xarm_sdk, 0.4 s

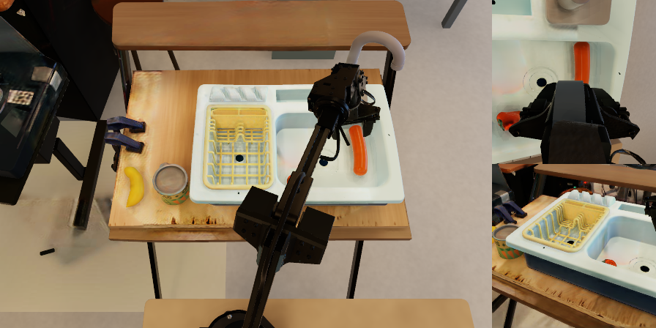R 378 -185 92, 1 -27 -96, 5 -96 27, 41. Camera -5 -2 723, 44 1 -90, 3 -100 0
arm.set_servo_cartesian([378.3, -185.0, 91.7, 164.1, 0.1, 2.7])
arm.set_gripper_position(694)

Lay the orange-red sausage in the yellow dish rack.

arm.set_servo_cartesian([382.3, -210.6, 78.0, 163.6, -0.2, 1.1])
arm.set_gripper_position(706)
